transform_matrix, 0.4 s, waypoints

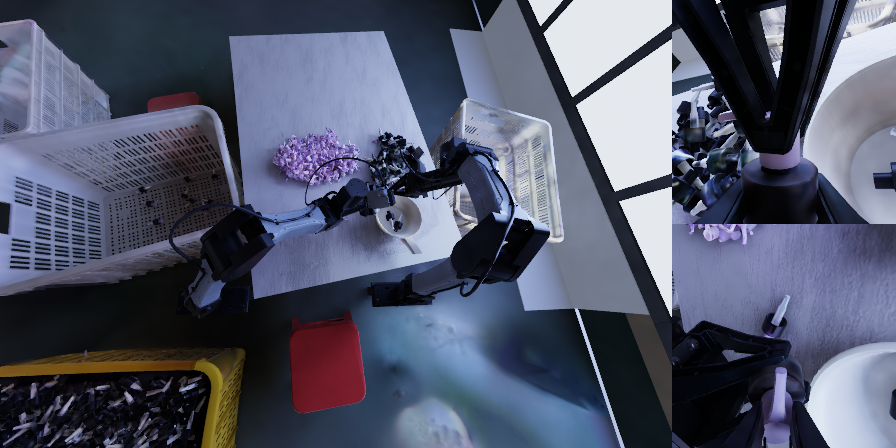R 321 -262 156, 8 69 -72, 9 -73 -68, 15. L 324 -233 127, 43 -84 -33, -87 -28 -42, 29. Camera 31 -11 745, 29 -10 -95, -3 -100 9
right matrix: 0.992 0.094 0.080 0.321 0.014 -0.727 0.687 -0.262 0.123 -0.680 -0.723 0.156; gripper: 0.015
left matrix: -0.258 -0.867 0.427 0.324 -0.465 -0.276 -0.841 -0.233 0.847 -0.415 -0.332 0.127; gripper: 0.029

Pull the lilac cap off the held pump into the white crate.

right matrix: 0.993 0.095 0.068 0.319 0.021 -0.720 0.694 -0.265 0.115 -0.688 -0.717 0.162; gripper: 0.000
left matrix: -0.257 -0.865 0.431 0.324 -0.467 -0.279 -0.839 -0.229 0.846 -0.417 -0.332 0.123; gripper: 0.000
